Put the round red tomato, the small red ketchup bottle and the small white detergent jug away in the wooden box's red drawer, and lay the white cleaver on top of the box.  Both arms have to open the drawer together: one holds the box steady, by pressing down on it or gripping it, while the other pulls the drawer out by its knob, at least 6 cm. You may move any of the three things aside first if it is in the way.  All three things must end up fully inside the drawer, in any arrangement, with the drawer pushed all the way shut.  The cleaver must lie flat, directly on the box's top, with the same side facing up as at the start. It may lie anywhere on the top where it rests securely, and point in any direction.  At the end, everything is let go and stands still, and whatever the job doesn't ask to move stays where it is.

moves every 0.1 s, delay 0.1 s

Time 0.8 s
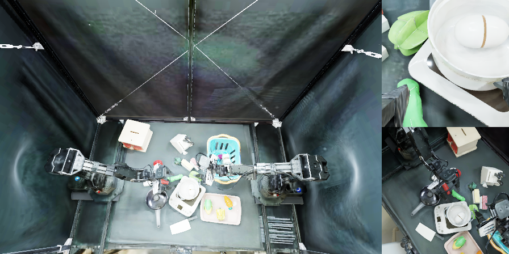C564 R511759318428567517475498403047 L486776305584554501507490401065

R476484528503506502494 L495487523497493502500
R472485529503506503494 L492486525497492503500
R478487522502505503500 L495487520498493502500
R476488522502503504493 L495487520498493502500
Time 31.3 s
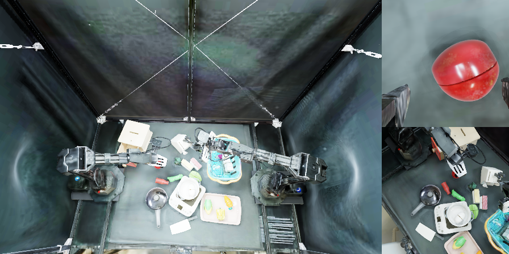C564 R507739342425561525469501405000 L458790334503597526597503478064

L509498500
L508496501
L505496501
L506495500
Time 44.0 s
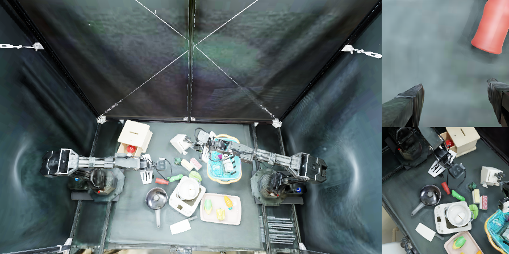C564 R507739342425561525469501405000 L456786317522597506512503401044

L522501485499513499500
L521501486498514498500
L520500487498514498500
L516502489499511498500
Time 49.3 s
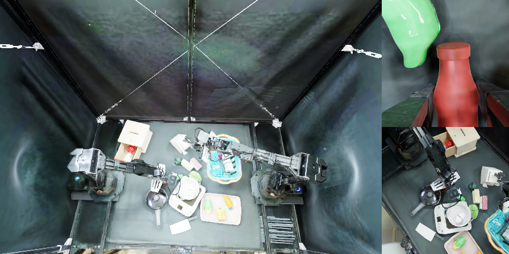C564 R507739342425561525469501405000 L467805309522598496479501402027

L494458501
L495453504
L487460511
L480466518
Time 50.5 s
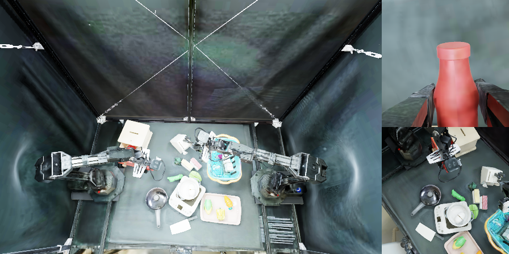C564 R507739342425561525469501405000 L448778323522597496477501403027

L472492515
L474494515499499500490
L475495514
L476496513
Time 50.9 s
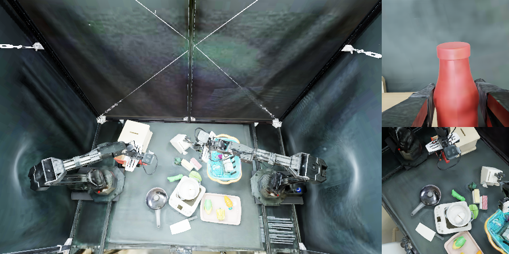C564 R507739342425561525469501405000 L439775329523597496477501403027

L477497511
L478499511498500500490
L478500511
L479500510
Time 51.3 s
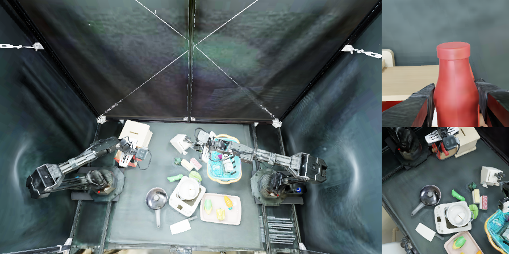C564 R507739342425561525469501405000 L431773334523597496476502403027

L480500509
L480500509
L480500510
L482501509
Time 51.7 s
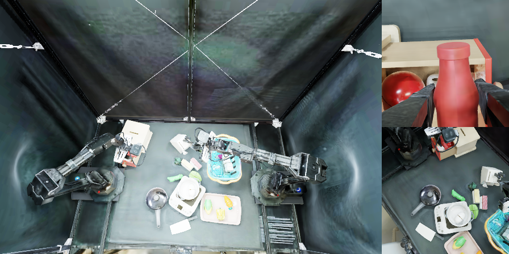C564 R507739342425561525469501405000 L423772340523597495476501403027

L485501507498499499490
L488500506
L493500502
L495501501
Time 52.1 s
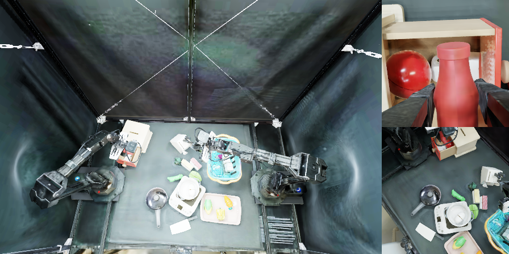C564 R507739342425561525469501405000 L419772342524597495476501403027

L495500502
L494500504
L493500504
L494499504
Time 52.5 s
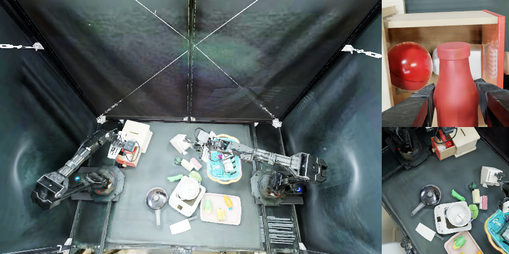C564 R507739342425561525469501405000 L417772343524597495476501403027

L496499503
L499499502
L501499502
L502499501
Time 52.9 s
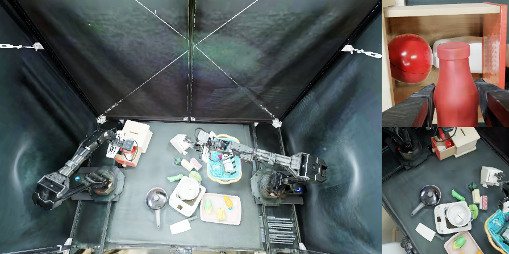C564 R507739342425561525469501405000 L415772344523597495477500403027

L502499501
L502499501
L502499501
L502499501
L501499501
L501499501
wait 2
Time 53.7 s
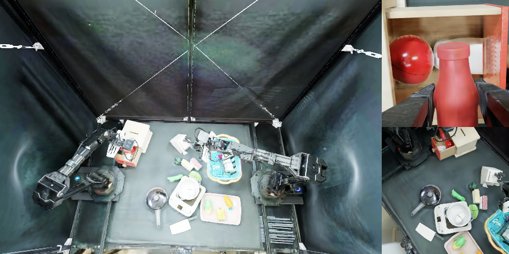C564 R507739342425561525469501405000 L416772344524597494477500403026

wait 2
L499507499496500501490
L498515499492500503490
L498520499489501504490
L498523497488501505490
L498527496490500504490
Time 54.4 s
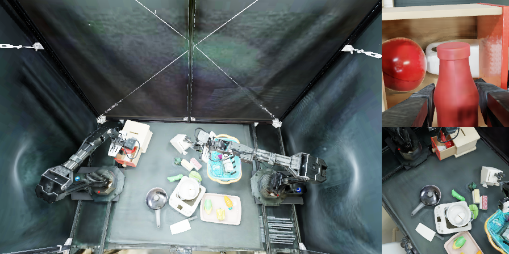C564 R507739342425561525469501405000 L415777344520597484476489403026

L498530496491500504490
L496533493491500504490
L495534490491500504490
L495530490493500502490
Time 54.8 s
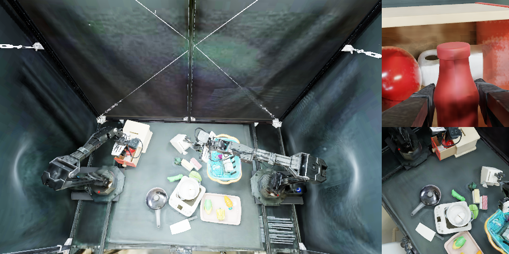C564 R507739342425561525469501405000 L415786344516595475477478405026

L496525491496500501490
L496517492
L497510492
L497506493499501501514
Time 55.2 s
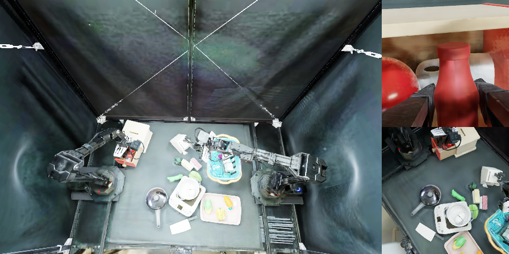C564 R507739342425561525469501405000 L415793344515595472478475406026

L497504493499501501507
L497503493499501501505
L497503493
L497503493
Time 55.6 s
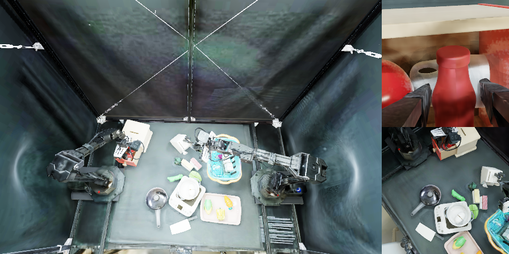C564 R507739342425561525469501405000 L415793343515595472478475406033

L497503493
L497484495
L498464497
L499451500
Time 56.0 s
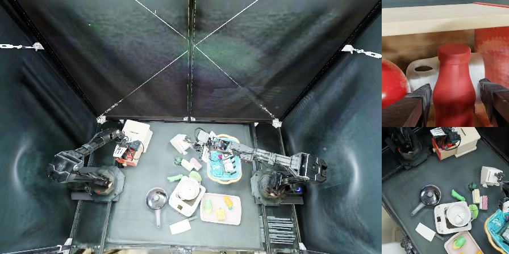C564 R507739342425561525469501405000 L415791343515594471478474406033

L499449501
L499461497504501498500
L498473494508500497500
L497484491510500496467
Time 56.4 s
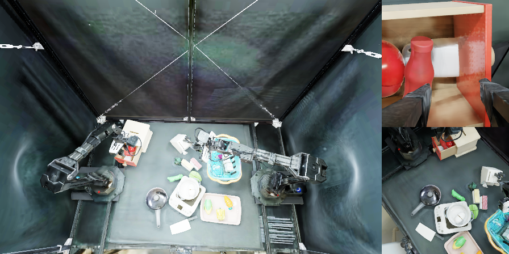C564 R507739342425561525469501405000 L415776343516595473477477406033

L497491488510500497467
L497498488506500498481
L497501488505500499500
L497502488505500499500
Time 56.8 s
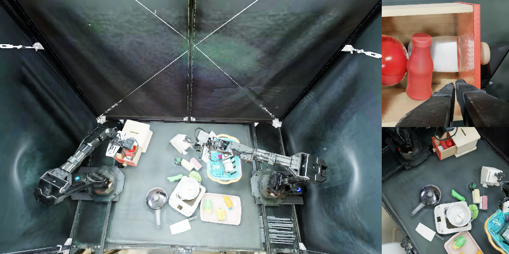C564 R507739342425561525469501405000 L414771341520597484477489403000

L497502488504500499500
L497503489505500498500
L497504488505500498500
L498503488505500498500
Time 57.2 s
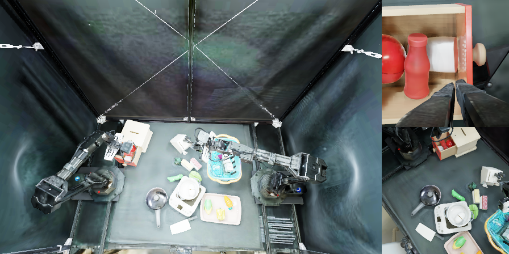C564 R507739342425561525469501405000 L414771338523597491477497403000

L498504491
L498505493
L498505495
L498505495
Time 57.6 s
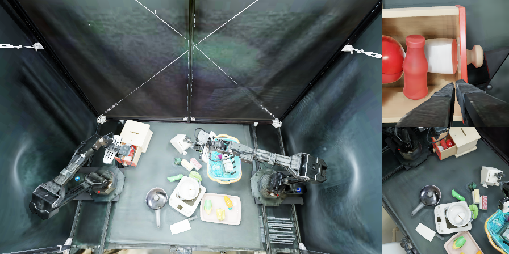C564 R507739342425561525469501405000 L413770337525597495476501403000

L499505496
L499505496
L498505495
L499505496
L498505496
L499505496
L498505496
L498505496
L498505496
L498505495
L499505496
L499504497
L499504497
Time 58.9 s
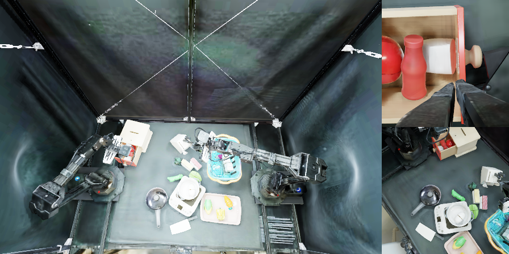C564 R507739342425561525469501405000 L413771336525597495477501403000

L499504497
L499503498
L499503497
L499503497
L499503497
L499503497
L499503497
L499502498
L499502499
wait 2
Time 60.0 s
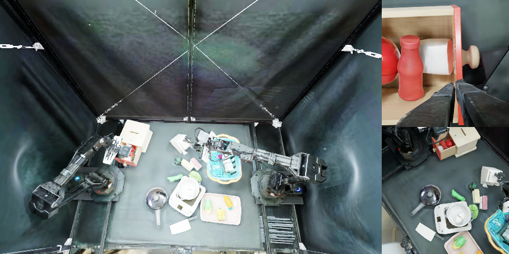C564 R507739342425561525469501405000 L413771336525597494477500403000

hold
L497503489
L495505479500499501500
L494508473
L494510472500499500500
L494519477
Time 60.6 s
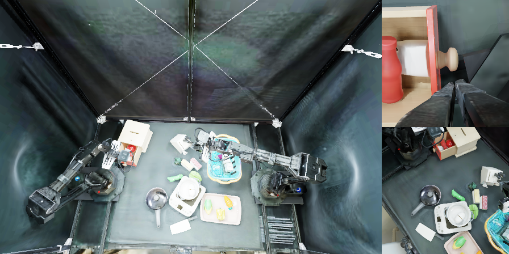C564 R507739342425561525469501405000 L412773329524597495478500402000

L495526482500499500500
L498532490500498500500
L499536495
L500539498
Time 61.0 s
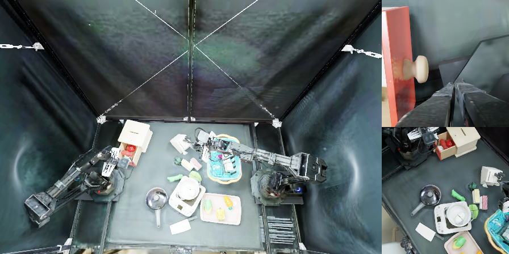C564 R507739342425561525469501405000 L410784323525597496480501402000

L500540499499498500500
L502533505501499500500
L503525512502500500500
L506514522504501499500
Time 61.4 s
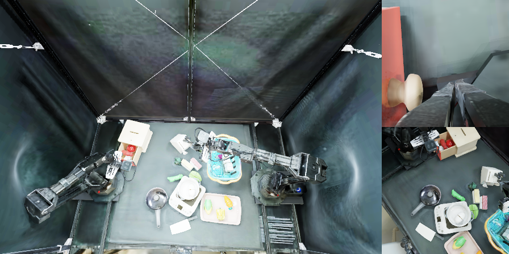C564 R507739342425561525469501405000 L410795324525597497481501402000

L507506529506501498500
L508501534507501498500
L511497539508501498500
L512496542508501497500
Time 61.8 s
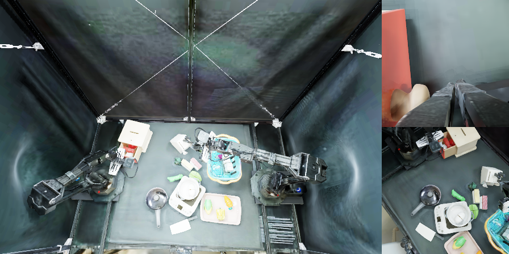C564 R507739342425561525469501405000 L412798332525597501478507403000

L512496543509501497500
L511495544509500497500
L512495544509501497500
L509495532507500498500
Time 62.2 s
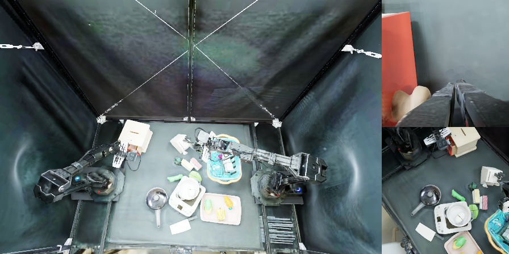C564 R507739342425561525469501405000 L416798345528596508476515404000

L506495525504499499500
L506495522
L504495519
L503495513
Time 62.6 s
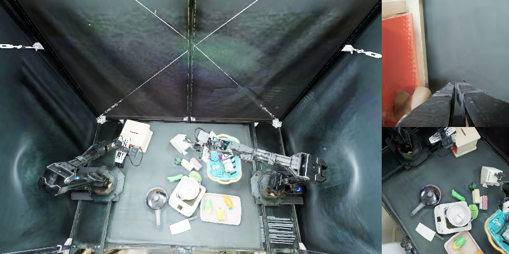C564 R507739342425561525469501405000 L418798351528595511476518405000

L501487504503500499500
L499480497503500499500
L502475492502499499500
L506474489
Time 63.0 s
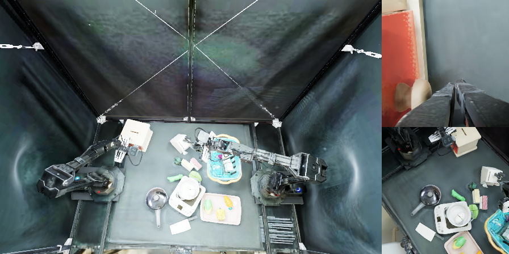C564 R507739342425561525469501405000 L417794350528595512477519404000

L507481494
L505488500
L503493505
L502494506
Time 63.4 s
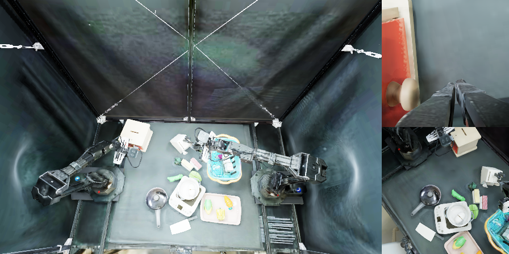C564 R507739342425561525469501405000 L418791347528595511477518404000

L502494506
L502494506
L503494506
L503495506
L503494506
L502494506
L502495506
L502495506
L503494506
L503494506
L503494506
L502494506
L502495505
L503495506
L503495506
L502494506
L502495505
L503495506
L502494506
L502494506
L503495506
L511490503500498499500
L518486501498496499500
L525485498497496500500
L527484498497497500500
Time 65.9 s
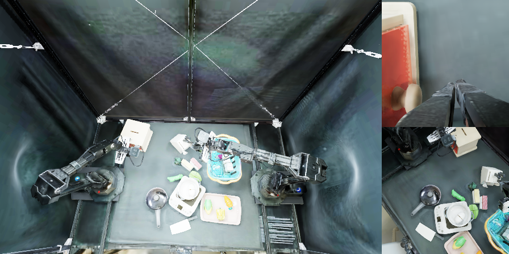C564 R507739342425561525469501405000 L422789346527596509482514403000

L530484497497497500500
L531483497497496500500
L534482495496496500500
L536481495496496500500
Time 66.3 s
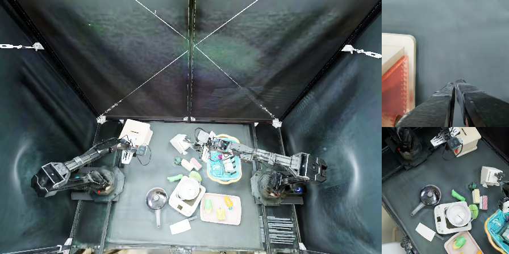C564 R507739342425561525469501405000 L431785344526597505487509401000

L538481492496495500500
L540481490496495500500
L528486494498497499500
L528486493499497499500
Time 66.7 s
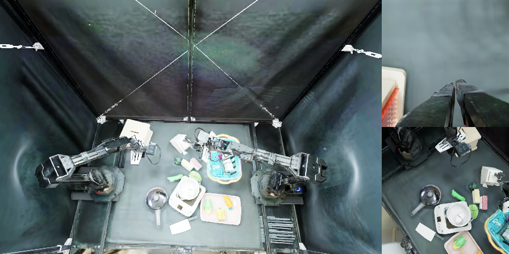C564 R507739342425561525469501405000 L443780339523597500493502400000

L532485491499495499500
L538483486500496498500
L539484484501497498500
L539485483501496498500
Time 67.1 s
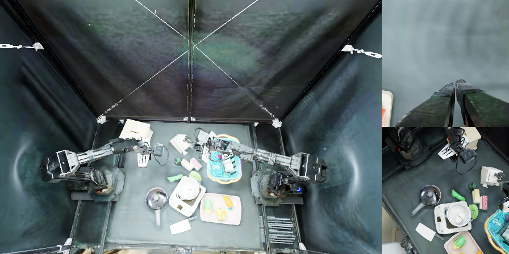C564 R507739342425561525469501405000 L452777335523597499500499400000

L540484483502496497500
L539484481502496497500
L539484480502496498500
L530487486502498498500
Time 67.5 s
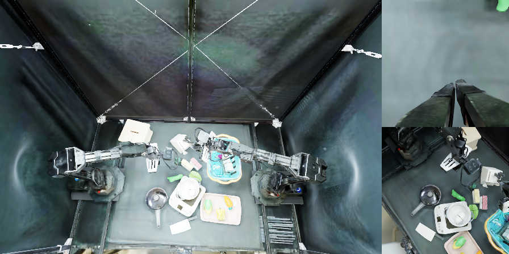C564 R507739342425561525469501405000 L466774326522597501508499400000

L529488485502498497500
L532487483501496497500
L529487484501497497500
L529488479501498497526
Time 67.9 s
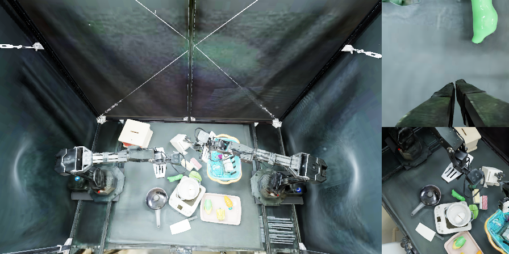C564 R507739342425561525469501405000 L475773319522598502511499401000

L531489477502496497526
L529489479502497497519
L529490475502498497500
L530490473501498497500
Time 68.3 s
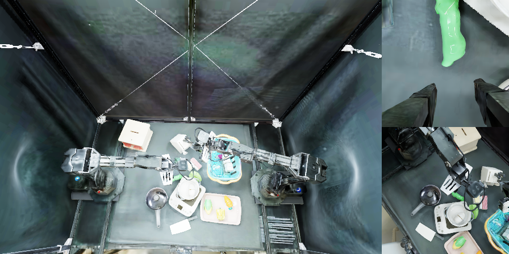C564 R507739342425561525469501405000 L483773311521598504517500401026

L526490477501498497500
L525491473502499497500
L526492472502498498500
L523491475501499497500
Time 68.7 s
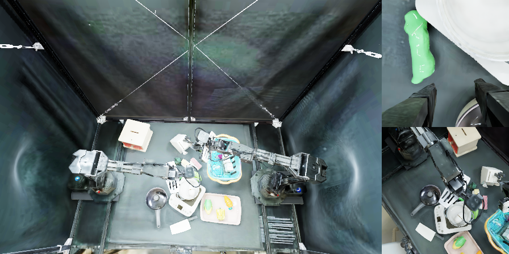C564 R507739342425561525469501405000 L489774303520598505520501402026

L523492474501499497500
L524493472501499497500
L520493477501499497500
L519492473501500497500
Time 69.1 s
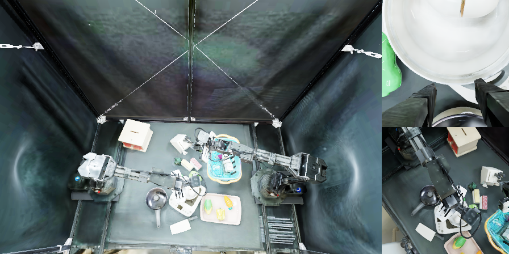C564 R507739342425561525469501405000 L496775293518598507522502402026

L522493471501499497500
L518492477501499497500
L518492474501499497500
L521492472501498497500
